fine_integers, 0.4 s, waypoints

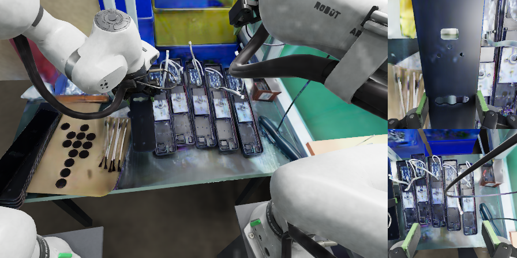R 358 -248 417, 50 -1 -86, -4 -100 -1, 91. L 439 39 125, 26 -7 -96, 0 -100 7, 72. Camera -107 1 711, 56 -16 -81, -17 -98 8
35822,-24841,41651,-30324,579,-8173,9080,43895,3936,12453,30483,125,3962,7224

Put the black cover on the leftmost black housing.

35823,-24844,41655,-30324,579,-8175,9080,45764,-2366,8242,30560,558,3457,3290
